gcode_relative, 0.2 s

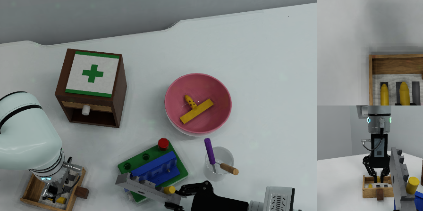R 236 -53 93, 42 87 -26, 90 -44 0, 18. L 314 158 50, 3 8 -100, 90 -43 -1, 12. Camera 96 1 806, 42 -8 -90, -18 -98 0

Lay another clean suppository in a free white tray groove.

T1 G91 G1 X0.0 Y0.0 Z0.0 A0.0 B0.0 C0.0 S0.0
T2 G91 G1 X-0.2 Y-3.1 Z-16.2 A-2.2 B0.4 C-0.1 S7.0
